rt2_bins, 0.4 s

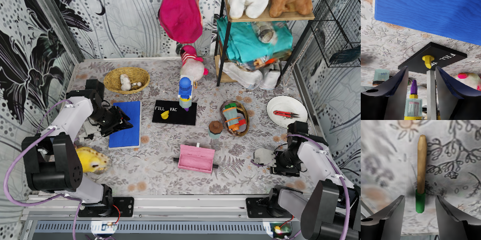R 136 -379 18, 0 0 -100, 99 -12 0, 39. L 305 247 102, 11 -25 -96, 90 44 -1, 34. Camera -117 6 852, 50 3 -86, 1 -100 -3

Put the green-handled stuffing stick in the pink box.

0 128 128 129 128 128 128 162 128 128 128 128 128 128 159
